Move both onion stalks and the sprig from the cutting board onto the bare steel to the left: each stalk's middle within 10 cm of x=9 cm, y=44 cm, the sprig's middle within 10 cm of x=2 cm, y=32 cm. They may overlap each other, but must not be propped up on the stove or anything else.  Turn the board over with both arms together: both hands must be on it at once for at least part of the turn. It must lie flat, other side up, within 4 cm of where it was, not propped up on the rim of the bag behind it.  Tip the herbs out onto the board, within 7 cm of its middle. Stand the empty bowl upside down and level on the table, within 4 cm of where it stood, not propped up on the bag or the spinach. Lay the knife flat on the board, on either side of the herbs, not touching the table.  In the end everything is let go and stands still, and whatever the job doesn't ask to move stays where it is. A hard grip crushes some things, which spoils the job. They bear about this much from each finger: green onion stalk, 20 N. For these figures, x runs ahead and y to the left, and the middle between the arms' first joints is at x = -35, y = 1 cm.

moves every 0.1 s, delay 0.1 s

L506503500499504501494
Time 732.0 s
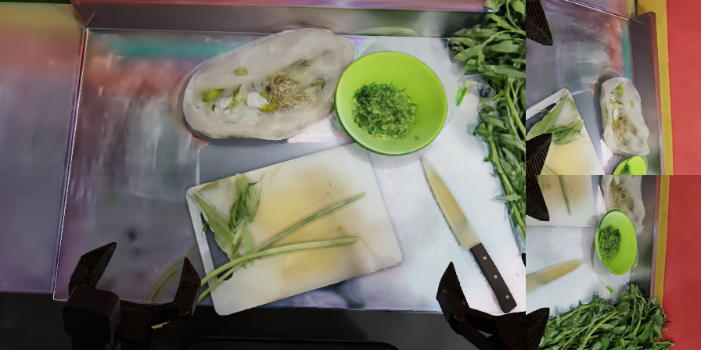C574 R573690278490555583599500512095e586622144 L464691281516554582598500481095e445624148

L512505501497509503494
L519508502496514504487e457506517
L523506503496517505489e451507523
L524508502495519506485
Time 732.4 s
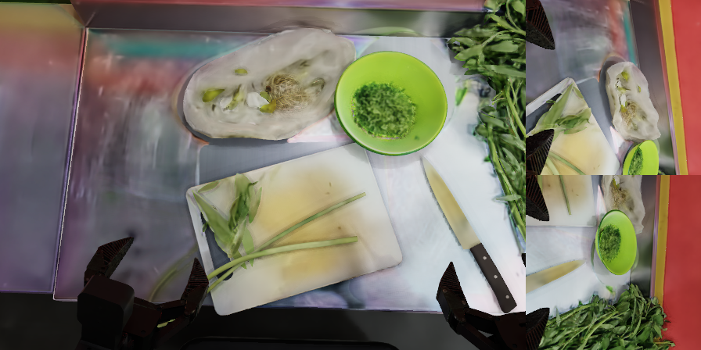C574 R573690278490555583599500512095e586622144 L470695280527561575593504464084e435627154

L526507504495519505489
L525507505496518505485
L524507505496518505489
L524508503495518505485
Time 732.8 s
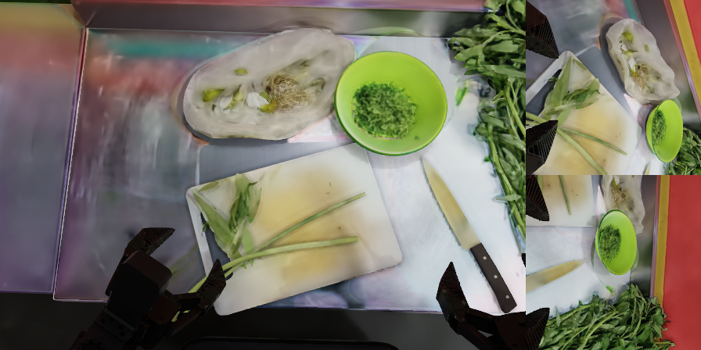C574 R573690278490555583599500512095e586622144 L481699280541569559578506438067e421632169

L523508504496518505489
L524508504496519505484
L524509504495519506489
L523508506496518506485
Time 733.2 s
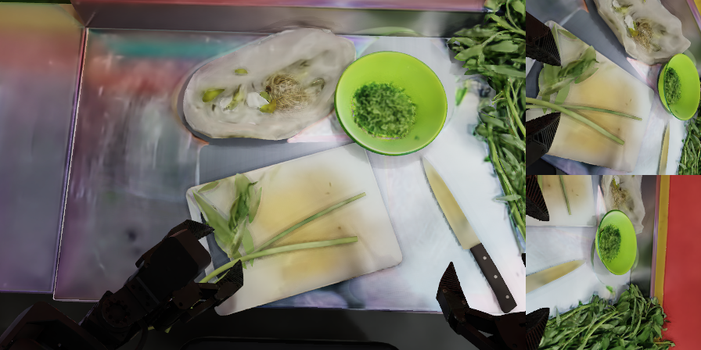C574 R573690278490555583599500512095e586622144 L490703279549576543561506421052e415636185

L524507506496518505489
L523509504496518505484
L520507505497516505489
L513505504498511504493
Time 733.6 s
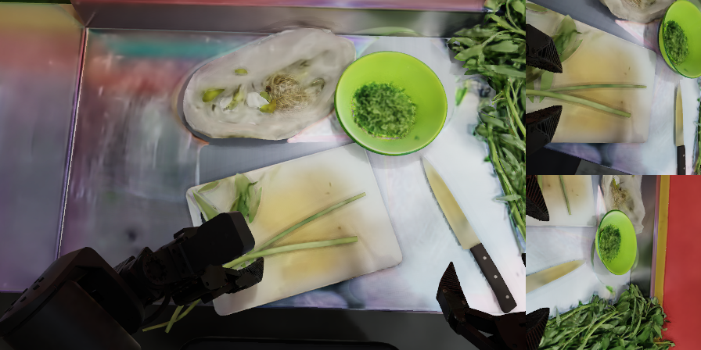C574 R573690278490555583599500512095e586622144 L499707280552582525539504408036e412639204

L511504504498509503489
L510505502497509503490
L509504503498508503493
L508503503499506502500
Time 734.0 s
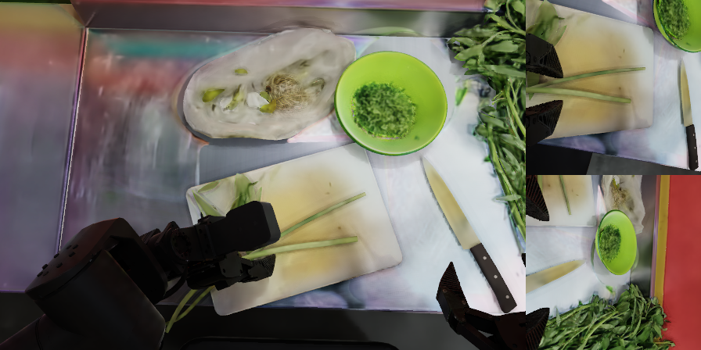C574 R573690278490555583599500512095e586622144 L503708280551585516527502404026e414640215

L507503502499505502500
L507503501499505502495
L507503501499506501495
L507503501498506501500
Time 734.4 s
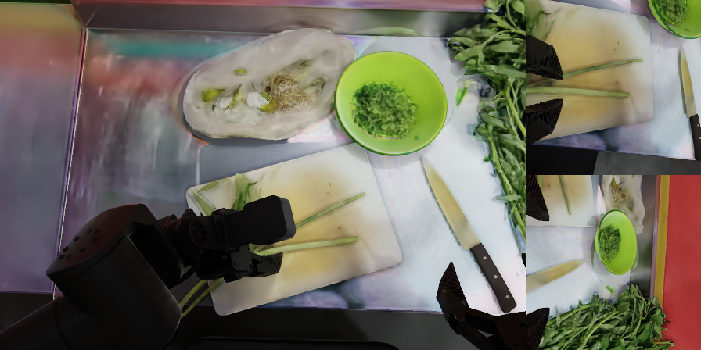C574 R573690278490555583599500512095e586622144 L506709280550586511520501402023e415640221

L504502502499503501500
L502501502
hold
hold
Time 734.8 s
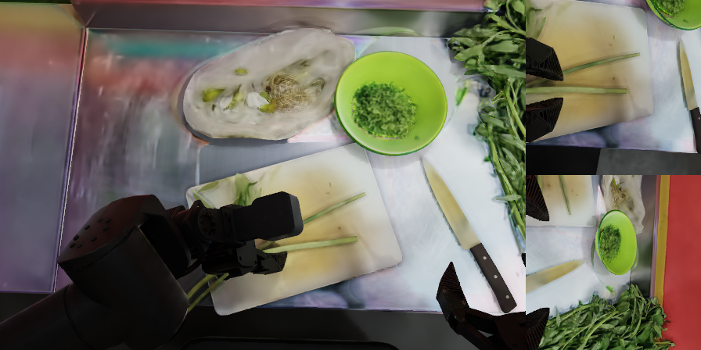C574 R573690278490555583599500512095e586622144 L507710280550586509517500401022e416640223

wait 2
L505508501
L509514501
L509514500500501500500
L507512501
L506510501
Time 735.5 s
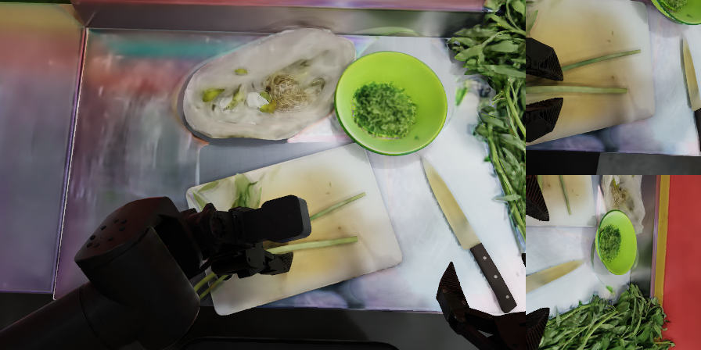C574 R573690278490555583599500512095e586622144 L510715281549586509517500401022e419642224

L505508500
L504507500
L504506501
L504505501
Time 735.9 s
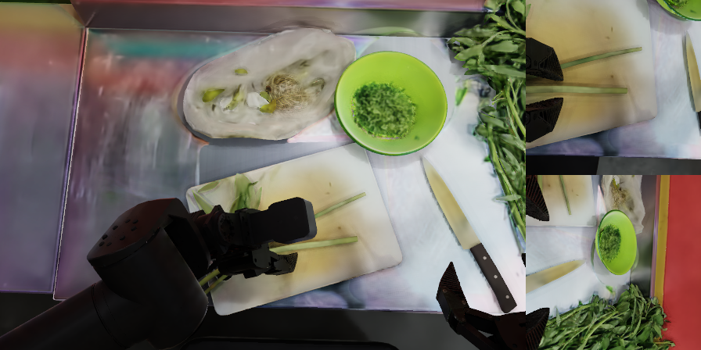C574 R573690278490555583599500512095e586622144 L512718281549587508517500401022e421643224

L504505501
L503505501
L502503500500501500495
L501501500500501500495
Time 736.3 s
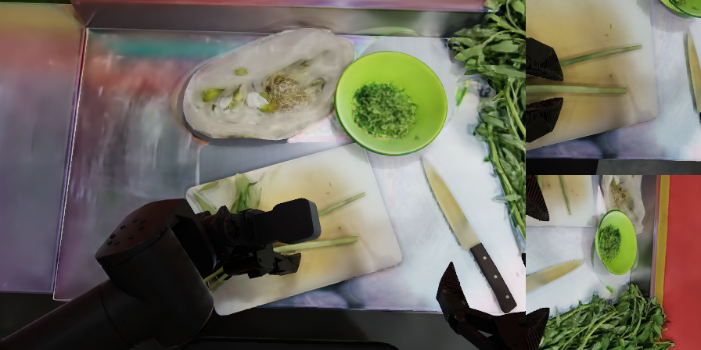C574 R573690278490555583599500512095e586622144 L513720281549587508516500401021e422644224

L500500500500500500490
L500500500500500500490
L500500500500500500491
L500500499499500500494
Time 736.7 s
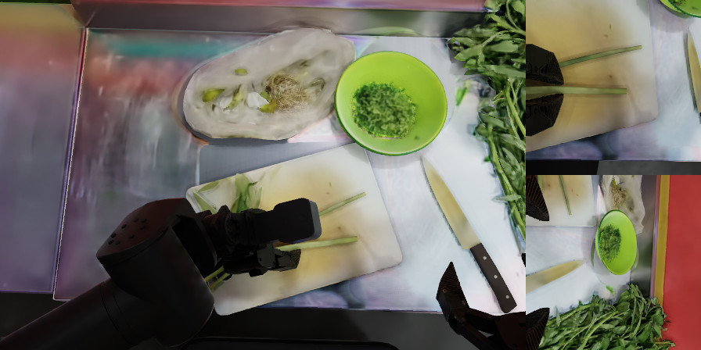C574 R573690278490555583599500512095e586622144 L513720282549587509516501401010e422644225

hold
hold
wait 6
L496489501
L493478503
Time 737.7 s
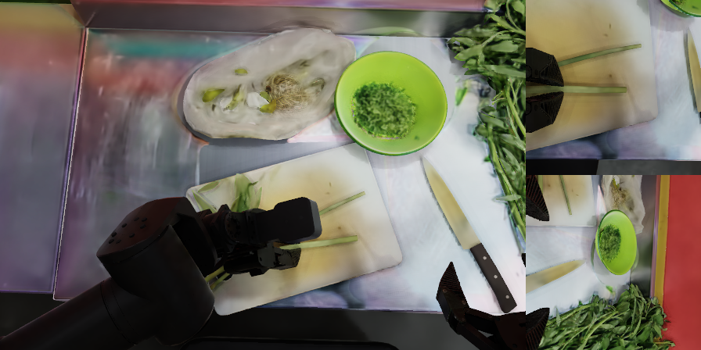C574 R573690278490555583599500512095e586622144 L513719280549587507516498401007e420643225

L477467514502499500500
L461464520502497500500
L452464524502496500500
L453464522502497500500
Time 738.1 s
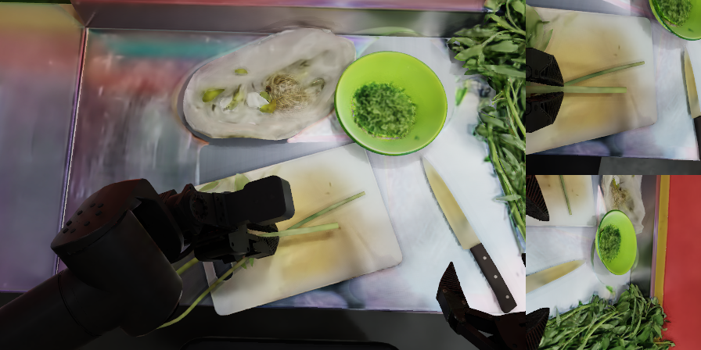C574 R573690278490555583599500512095e586622144 L500706286549587508519498402007e413637225

L452465523502497500500
L452466523502497500500
L457476521502497501500
L463486518502497501500
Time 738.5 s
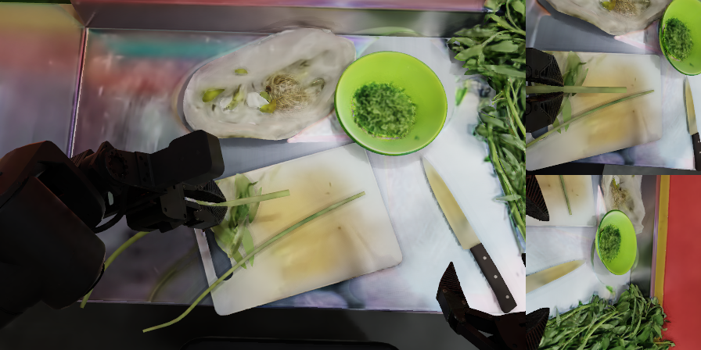C574 R573690278490555583599500512095e586622144 L482694295549587511523499403007e403628223

L465492515
L475494511501498500500
L475500511501497501500
L471504512
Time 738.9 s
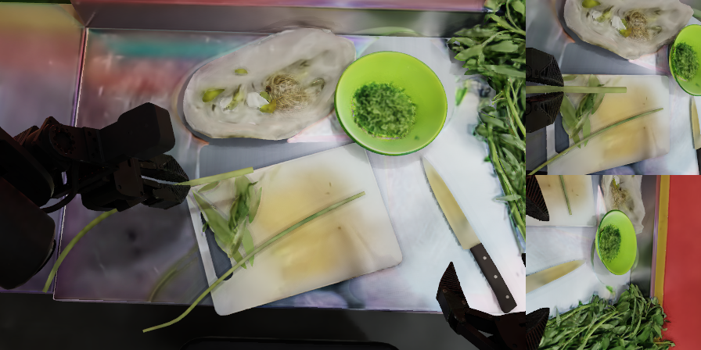C574 R573690278490555583599500512095e586622144 L471692300548587513526500403007e399623222

L464506514500497500500
L474504511
L475506510
L472508512501499501500
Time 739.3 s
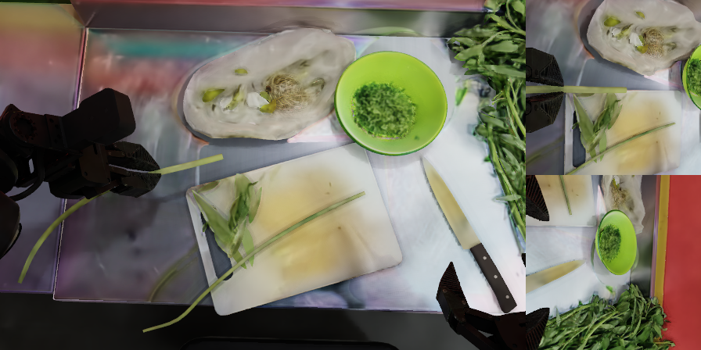C574 R573690278490555583599500512095e586622144 L460695305549586513528499404007e397620221

L465510514501497501500
L476506510
L475507510500498501500
L471508513501498500500
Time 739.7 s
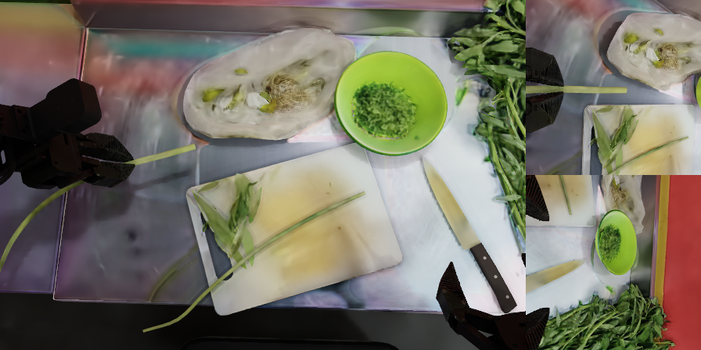C574 R573690278490555583599500512095e586622144 L449698309548587515531499405007e397620221

L466510515501497500500
L476506511
L478509511
L476516512501499500500
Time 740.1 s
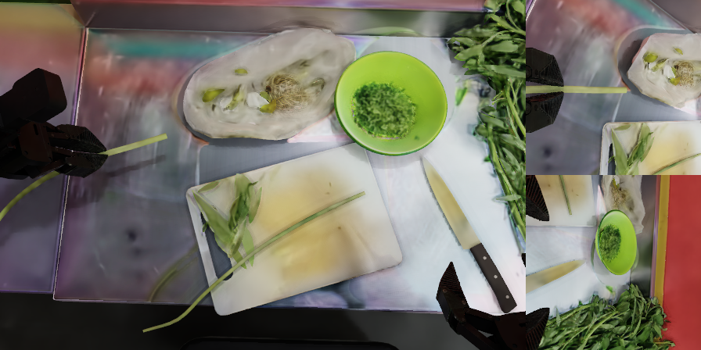C574 R573690278490555583599500512095e586622144 L438702314548586517533500406007e398621222

L472521512500497501500
L482513509
L488514507
L490519506
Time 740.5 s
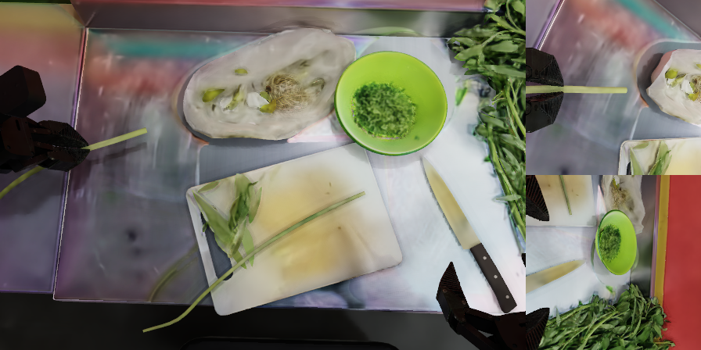C574 R573690278490555583599500512095e586622144 L430709318546587518536500407007e401624225

L491521504
L494516504
L495512504
L496509503
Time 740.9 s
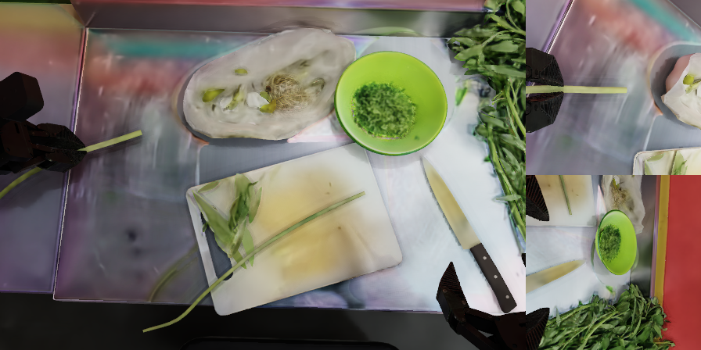C574 R573690278490555583599500512095e586622144 L427717319546587518536500407007e404627228

L497507503
L498504502
L500504502
L500505502
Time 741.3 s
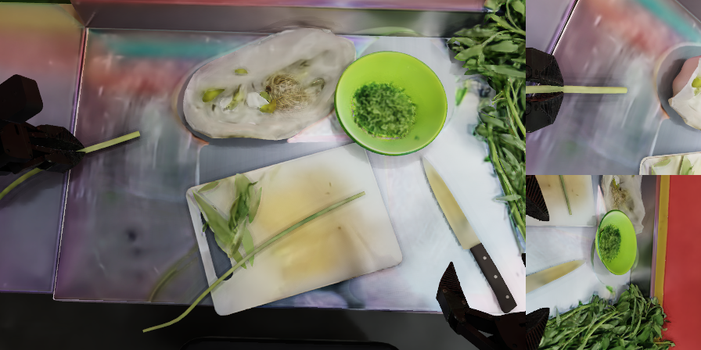C574 R573690278490555583599500512095e586622144 L426719320546587518536500407007e405628230

L501507501
L500507501
L501504502
L501501502501500500514
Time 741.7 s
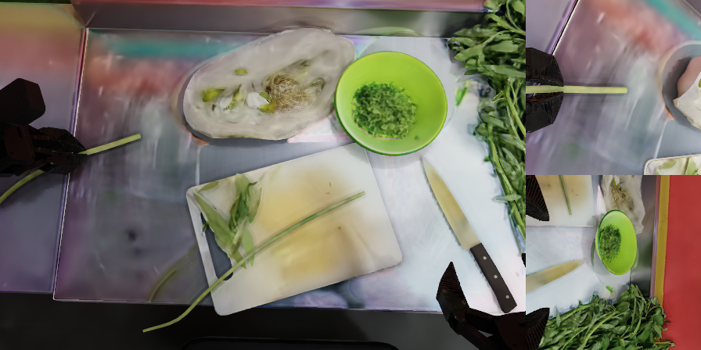C574 R573690278490555583599500512095e586622144 L426722320546587518536499407007e406629231

L501499502501500500514
L501499501501501500512
L501499501501501500505
hold
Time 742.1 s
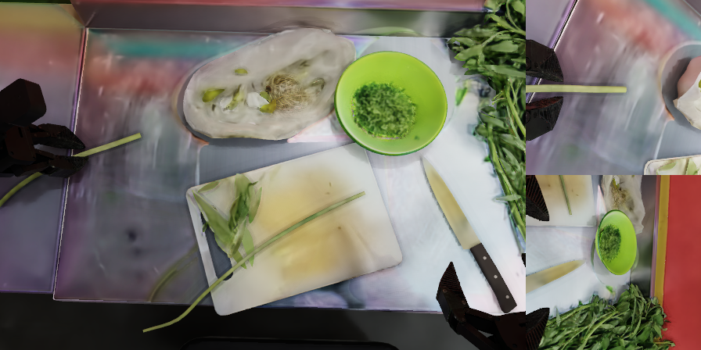C574 R573690278490555583599500512095e586622144 L426722320547587518536500407020e406629231

hold
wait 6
L499486497
L497473495
L514466488500498500500
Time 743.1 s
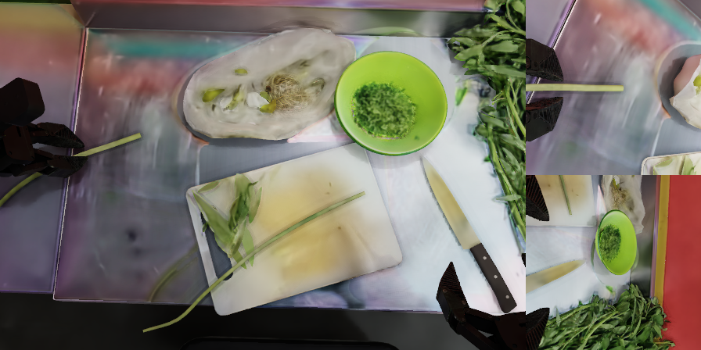C574 R573690278490555583599500512095e586622144 L425716319547586519536501407021e404626227

L534466481499497500500
L547468475499498500500
L546469475500498500500
L547469475500498500500
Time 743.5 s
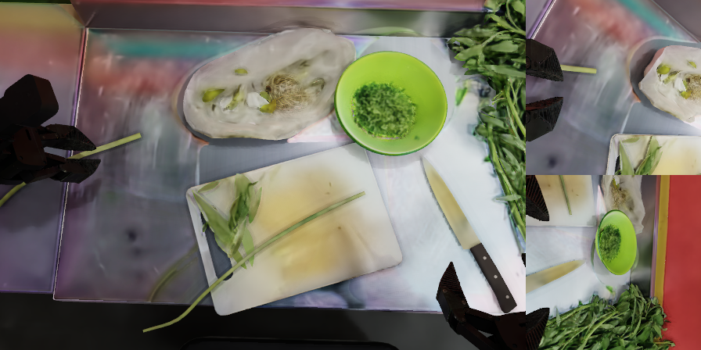C574 R573690278490555583599500512095e586622144 L440703311545587521542501409021e397621219

L546469476500498500500
L542477479500499499500
L536486482500499499500
L534490484499498499500
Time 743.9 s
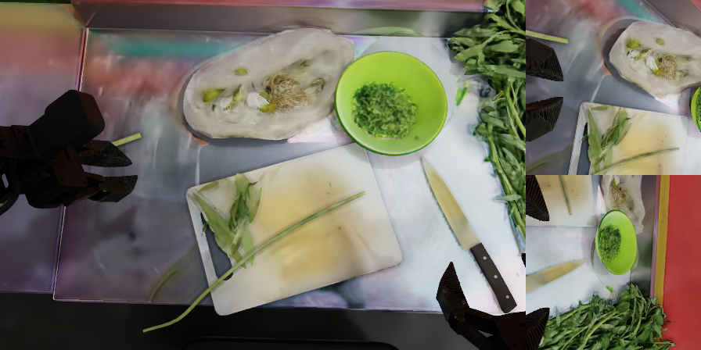C574 R573690278490555583599500512095e586622144 L456693303544587523545501411021e396620214

L524493489
L524500490500499500500
L529507486500498500500
L537509482499498499500
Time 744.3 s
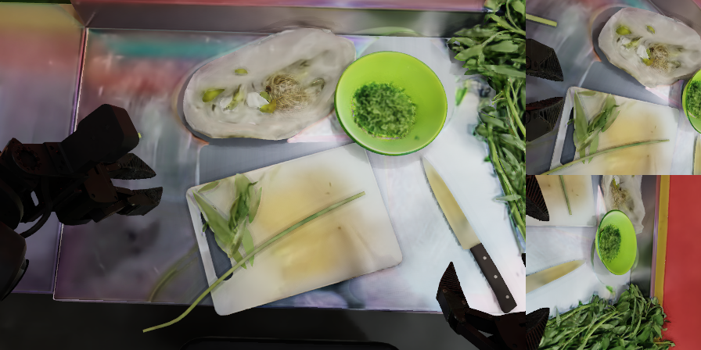C574 R573690278490555583599500512095e586622144 L466693298543587524547501412021e399624214

L524507488
L524509489
L526514489500498500500
L534518483
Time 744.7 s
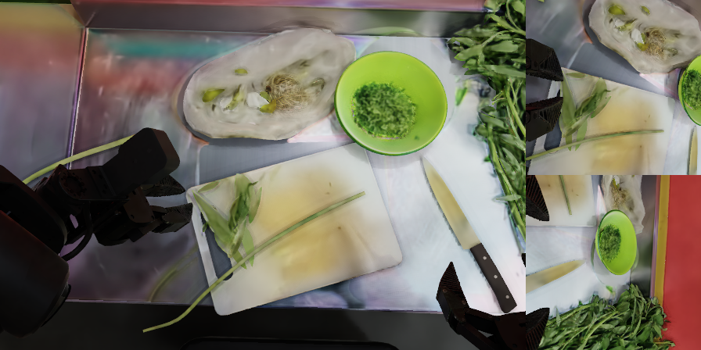C574 R573690278490555583599500512095e586622144 L475697293542587526550501414021e404631213

L524512487
L523512488500499499500
L525515488500497500500
L530517482
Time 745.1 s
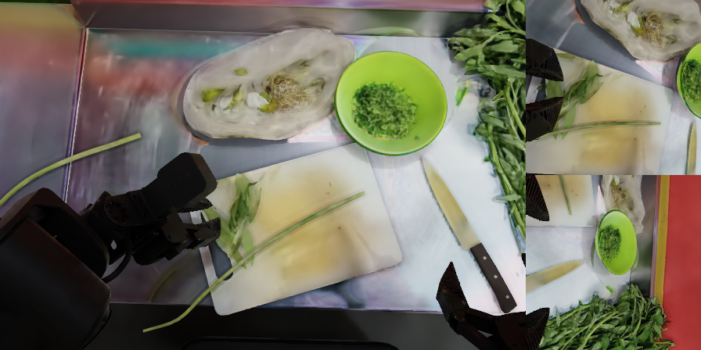C574 R573690278490555583599500512095e586622144 L485703289542587527553501415021e410637211

L524513486
L518511490499499499500
L515510491
L513509491
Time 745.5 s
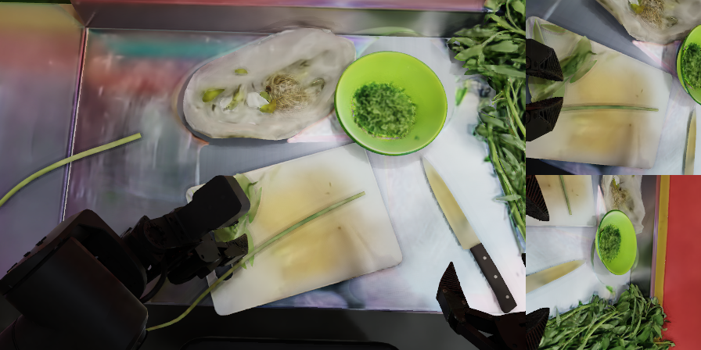C574 R573690278490555583599500512095e586622144 L493707285542586528554501416021e415642210

L510508492
L508507494
L507506495499499500500
L507505495
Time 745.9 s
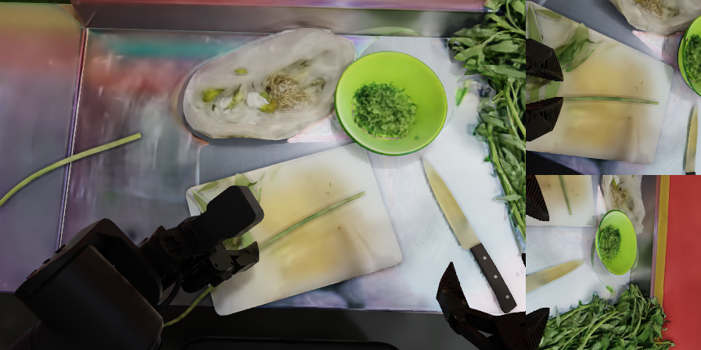C574 R573690278490555583599500512095e586622144 L496709283542586528554500416021e418643209

L507505494
L507506494
L505505496
L502503497
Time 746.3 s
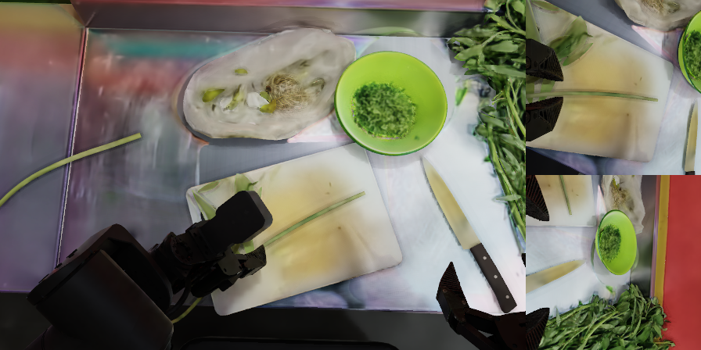C574 R573690278490555583599500512095e586622144 L498710281542586527554500416021e420645208

L501501498
L501501498
L501501499
L501501498
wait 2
L505509502
L509515504500499500500
L509513504
